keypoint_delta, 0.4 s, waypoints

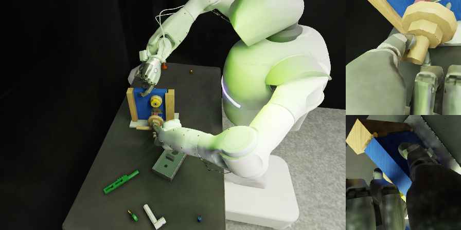R -155 614 771, -65 76 -2, 7 9 99, 44, tips -55 -63 201, -51 -116 200, -29 -73 101, -9 -76 96, 11 -84 87. L -93 745 647, -32 11 94, 14 99 -6, 17, tips -42 84 193, -44 112 194, -23 80 98, -2 81 92, 15 86 84. Camera 826, 0 72 70, 100 0 0

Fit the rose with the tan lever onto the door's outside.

R498502499504505543498496456t504490497i503508498 L500500500498483501502517499t500499500i500499500m500500500
